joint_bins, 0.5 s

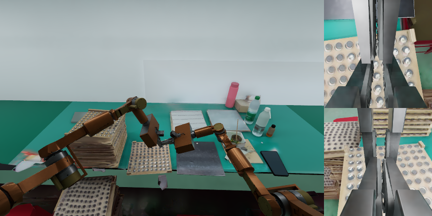R joints 156 -91 -78 -39 64 79 -84, 743 -10 153, 6 90 -42, 100 -7 0, 0. L joints 6 96 -50 -38 -65 78 50, 744 11 140, -3 -46 -89, -100 7 0, 6. Base. Camera 158 0 742, 84 0 -54, 1 -100 0

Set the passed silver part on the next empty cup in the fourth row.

128 128 128 128 128 128 128 0 128 127 129 128 129 129 127 0 128 128 128
